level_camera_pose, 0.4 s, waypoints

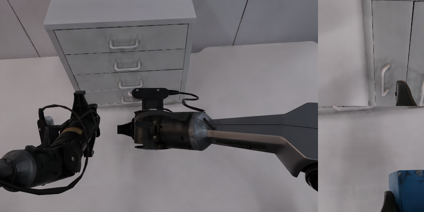R -13 540 304, -1 87 49, 100 0 2, 50. L -174 522 338, 3 56 83, -2 -83 56, 29. Camera 678, 0 82 57, 100 0 0
R497635326499587549600500502050 L456631334503556583498417556029

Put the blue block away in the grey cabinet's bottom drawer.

R506630349499587549600497507009 L473643347503555583497417555028
